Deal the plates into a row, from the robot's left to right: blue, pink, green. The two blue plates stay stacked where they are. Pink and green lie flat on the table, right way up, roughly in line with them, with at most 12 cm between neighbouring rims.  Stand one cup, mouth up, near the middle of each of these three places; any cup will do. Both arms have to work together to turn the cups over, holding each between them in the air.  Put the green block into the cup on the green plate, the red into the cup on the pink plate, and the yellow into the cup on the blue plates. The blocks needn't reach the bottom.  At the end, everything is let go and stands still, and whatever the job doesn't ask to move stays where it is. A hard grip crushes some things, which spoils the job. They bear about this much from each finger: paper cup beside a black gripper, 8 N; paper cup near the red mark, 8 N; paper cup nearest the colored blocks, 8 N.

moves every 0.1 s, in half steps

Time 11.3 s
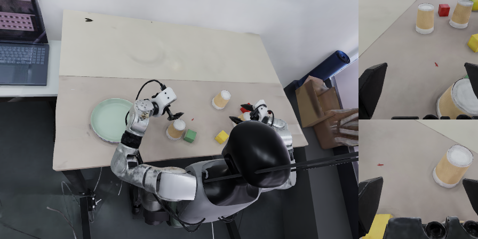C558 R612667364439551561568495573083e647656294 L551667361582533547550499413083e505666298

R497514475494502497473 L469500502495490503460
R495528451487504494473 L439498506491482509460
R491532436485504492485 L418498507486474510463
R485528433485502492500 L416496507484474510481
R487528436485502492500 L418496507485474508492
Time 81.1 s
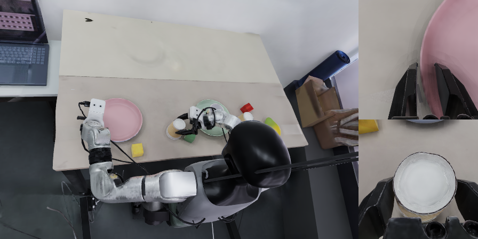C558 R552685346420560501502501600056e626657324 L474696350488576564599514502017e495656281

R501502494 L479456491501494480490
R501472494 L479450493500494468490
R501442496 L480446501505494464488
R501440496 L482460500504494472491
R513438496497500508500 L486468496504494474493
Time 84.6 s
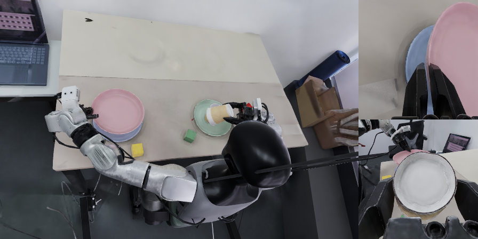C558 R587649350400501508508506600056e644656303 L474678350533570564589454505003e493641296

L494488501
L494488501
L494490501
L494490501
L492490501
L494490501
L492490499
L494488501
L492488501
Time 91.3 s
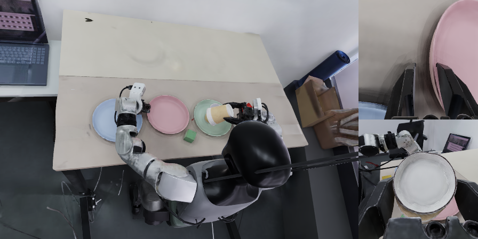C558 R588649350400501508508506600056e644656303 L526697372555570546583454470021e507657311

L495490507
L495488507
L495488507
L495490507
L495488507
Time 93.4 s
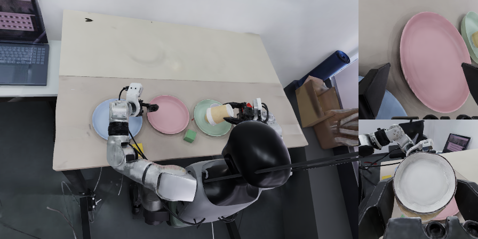C558 R588649350400501508508506600056e644656303 L527683365568553551573440467079e502659302

L526418487527498453506
R489492505498502512500 L528418488527498451500
R477482507499504524500 L524420485527498453500
R462472511499504538500 L521422483527496453500
R454468510500504544500 L521424483527496453500
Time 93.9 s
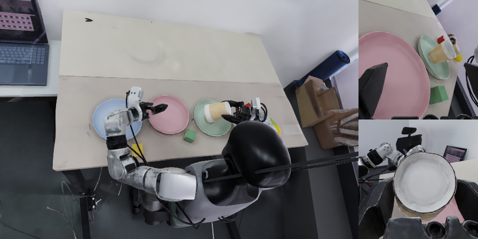C558 R584647351402486511510508599056e641661303 L535670360580519557549424457082e505667296

R452466512500504546500 L521426481525498453500
R452464510500504546500 L519424480526498455500
R450464509500504546500 L519428478524498455500
R450466509499504548500 L519430476522498455500e529530478
R450466509500504546500 L517430476522496457500e531528478
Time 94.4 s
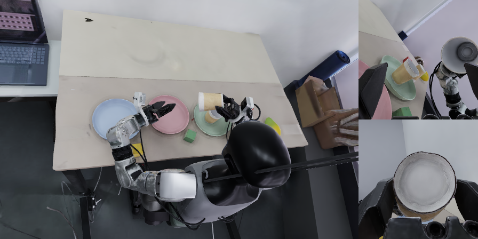C558 R574639354414451516511513599056e629671305 L541658356580483558522419445082e512675292

R450472509500506542500 L519432476524496457500
R461484505500502526500 L512450484518498470500
R465486501501502522500 L508458487515498476500
R467484502501500520500 L506464487513498478500
R464482499503500525500 L508464485511498475500
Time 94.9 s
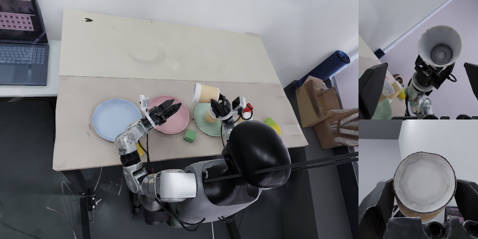C558 R569634357429433520512517598056e617676307 L545649353572459556505423437082e520679290

R468486500503500519500 L506470487511498479500
R470490496502498514500 L506474489508500483500
R473490494502498512500 L503478490508500485500
R471488492502498512500 L505478491508500485500
R471488492502498512500 L505480491506500487500
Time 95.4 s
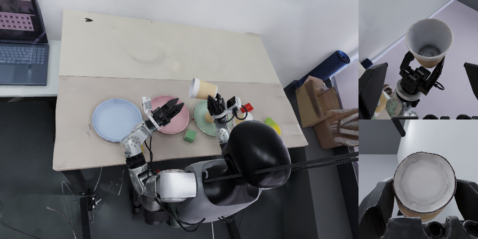C558 R566633359439424522513518597056e610677307 L546644351566448554496426433082e524681289

R471488492503496510500 L508480489508500487500
R473490490503496506500 L503486492505502491500
R477492489504494503500 L501490496503500494500
R480494487504494501500 L500496498
R480494487504494501500 L500494498
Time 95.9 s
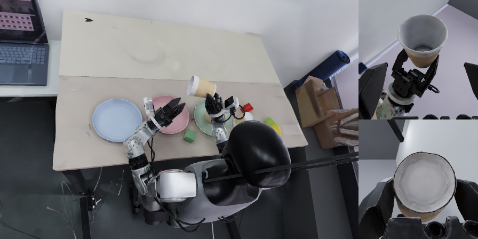C558 R565632360442422524514519597056e608677308 L547643350564444553494428431082e526682288

R482494485504494501500 L501496496
R482494485504494499500 L501496496
R480494485504492499500 L501496496
R480492485504492499500 L500496498
R480492485504492501500 L498496498
R480494485504492501500 L498496498
R480494485504494501500 L500496498
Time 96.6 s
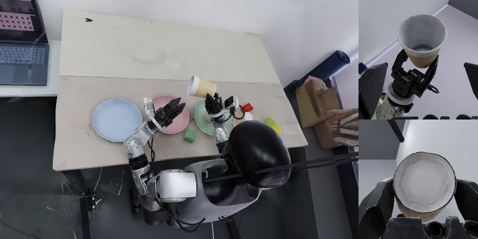C558 R565632360442422524514519597056e608677308 L547643350564444553494428431082e526682288

R482494485504494499500 L500496498
R482492485504494499500 L500496498
R482492485502494498500 L500496498
R480492485502492500500 L500496498
R480494483504492501500 L498496498
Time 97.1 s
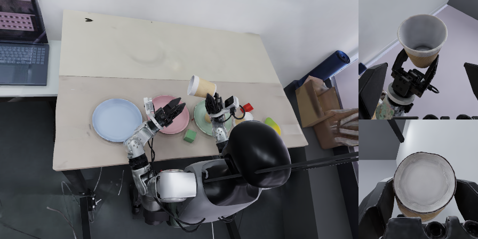C558 R565632359442422523514519597056e608677308 L547642350564444553493428431082e526682288

R480496485504492501500
R482496485502494498500
R482494485502494498500
R482492485504494501500
R480494485504492501500
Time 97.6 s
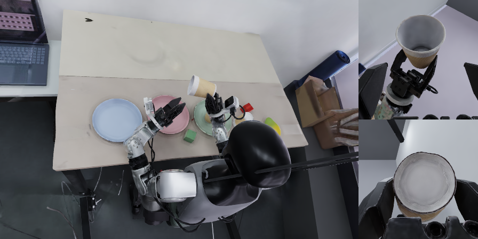C558 R565632359442422524514519597056e608677308 L547642350564443552493428431082e526682288

R480496487502492498500
R482494485504494499500
R482492485504494501500
R482492485504494501500
R482492485504494501500
R482494485504494499500 L517492510500504500495
R482494485504494499500 L531482521500506500495
R482492485504492501500 L544472530500506500495
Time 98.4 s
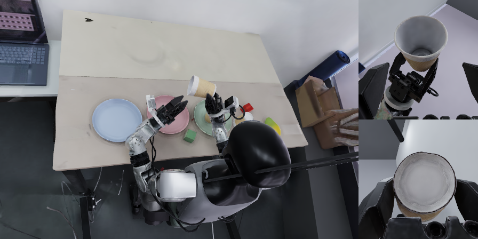C558 R565632360442422524514519597056e608677308 L549640352564443551492428431078e528681291

R482492485504492501500 L550468533500506500495
R482492485504492501500 L546468533500504500495
R482494485502494500500 L541470528
R482494485502494500500 L533476525
R482494485502494500500 L530478520
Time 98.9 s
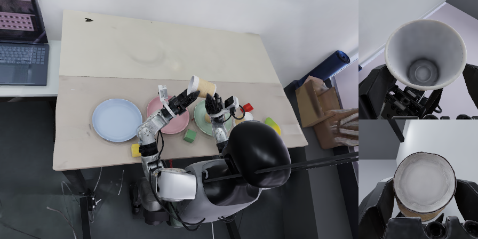C558 R565632359442422523514519597056e608677308 L558634358565443550491428431073e532679299

R482494485504492501500 L520488513
R482494485504492499500 L513494506
R485494490502494498500 L508498503
R485496490 L508498501
R485494490 L506498501
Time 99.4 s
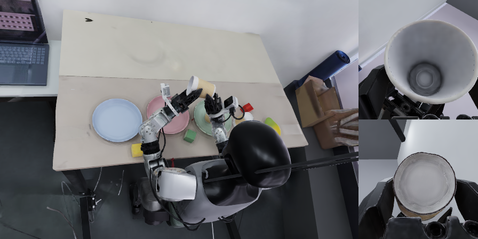C558 R564632359441422523513519597056e608677308 L559633360565443550490428431073e533679300

R487494490 L506498501
R487494490 L506498501
R487494490 L506498501
R487494490 L506498501
R487496490 L506498501
R487496490 L504498501
R491496493
R493496493
R493496493
R491496493
R491496495
R493496495
R493496495
R493496495
R493496495
R493496495
R493496495
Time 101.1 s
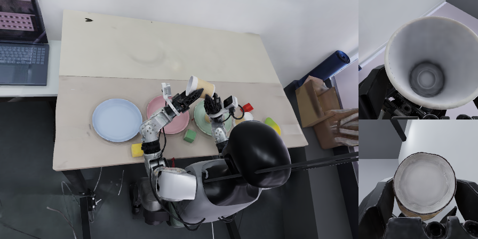C558 R563632358441422522512518598056e607677308 L560633360566443550491428431073e533679300

R495498495
R497500495
hold
hold
L503496496500496498500
L505490495500492498500
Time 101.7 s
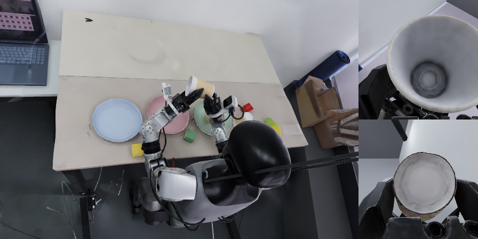C558 R563631358441422521511518598056e607677308 L560632360565443551491428431073e533679300

L503490494500492500500
L503496496
hold
L499502496
L499502496
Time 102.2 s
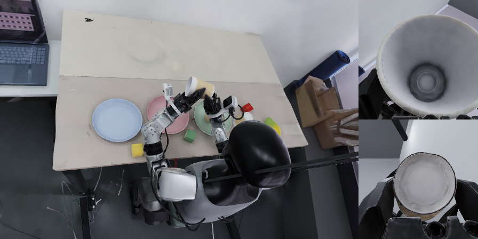C558 R563631358441422521511518598056e607677308 L560631359564444553494428431073e535679300

L499500496
L499500496
L499500496
L499500496
hold
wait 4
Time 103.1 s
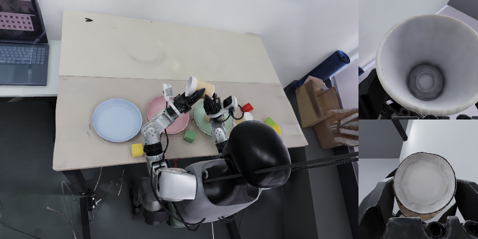C558 R563631358441422521511518598056e607677308 L560631359563443553493428431073e535679299

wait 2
L500500500500502500495
L500500500500502500495
L500500500500500500495
L500500502500500500495
L500500502500500500495
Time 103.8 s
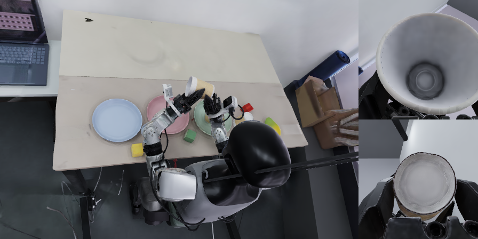C558 R563631358441422521511518598056e607677308 L560631359564443552493428431065e535679299

L500500502500500500495
hold
hold
hold
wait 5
R500500500500500500515
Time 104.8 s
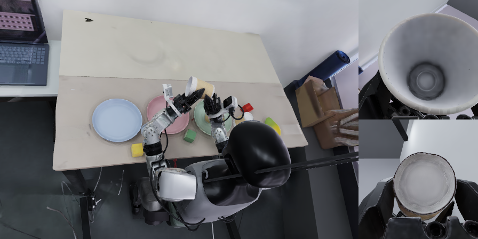C558 R563631358441422520511517598059e607677308 L560631359564443552492428431063e535679299

R498500500500500500515
R500500500500500500509
hold
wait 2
R517522496 L488502502
R534544491 L475504505500500502500
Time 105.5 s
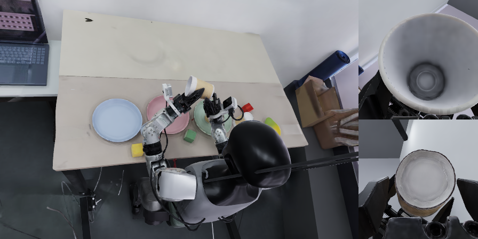C558 R564634357440423521511518598070e609678307 L559632359564444552494428431063e533679300

R554552491497502492500 L475512505504504513500
R566546493496506483500 L479516505507508521500
R561534494495504481500 L487520506507508525500
R563524497493504475500 L490528511506508529500
R572524502491506466500 L490532511507510533500
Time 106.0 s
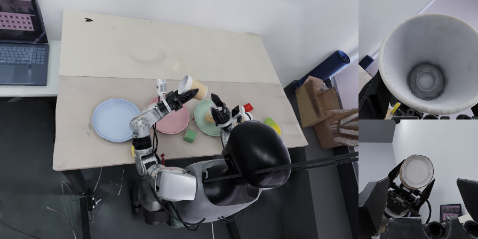C558 R576645356428436527518520596070e620677300 L556636361576454546503431427063e524675303

R552512501493504477500 L495524509505508525500
R552508503491506477500 L493526509504506527500
R562512507490506472500 L493528509506508531500
R578520507487508460500 L490534515509508540500
R580516507487510460500 L492536517509508540500
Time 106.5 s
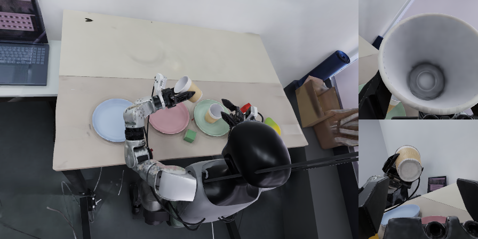C558 R589651357415460535527523593070e634670296 L555643363589474538514437424063e515668306

R580516507487510460500 L490538515510508542500
R580514507487510460500 L488538514510506542500
R583516510487510460500 L488540512510504542500
R585516510487512460500 L486538512510502542500
R585516510490512458500 L484538512512498542500
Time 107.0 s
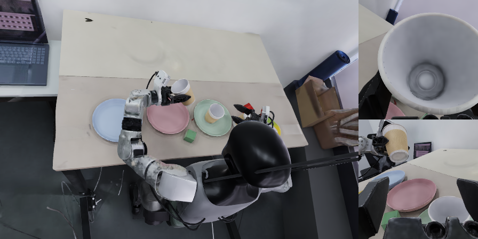C558 R604657357409494542539523589070e645658293 L554652365595502532528449419063e509661309

R585518510490512458500 L486538510512496542500
R587518512490512454500 L486538510512494542500
R587518510490512454500 L487534508514492542500
R587518510488512454500 L487534508514490542500
R587516510490512454500 L485534508514488542500
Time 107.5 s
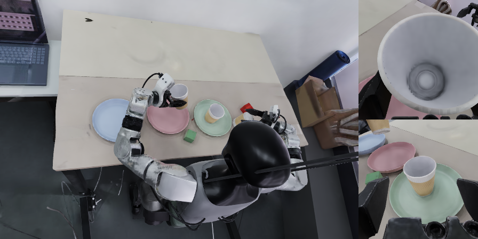C558 R620664358415529545551517585070e650648293 L553663365589530535544467417063e506658308

R589514510490512454500 L483538508514488542500
R589518510490512454500 L483540506512488542500
R589518510490512454500 L483544506512486542500
R587518510490512454500 L483548508512486542500
R576512508491510460500 L483554508511488534500
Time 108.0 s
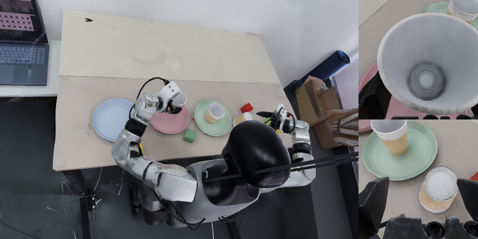C558 R637670359432558545560507580070e651640296 L551674365573553542556488418063e505659306

R560506506494508469500 L483552510511490526500
R546502504495506477500 L484544510510492517500
R534496505498506484500 L488524511509494509500
R523490505501504490500 L488518511507494505500
R516486504503504494500 L488514511506496501500
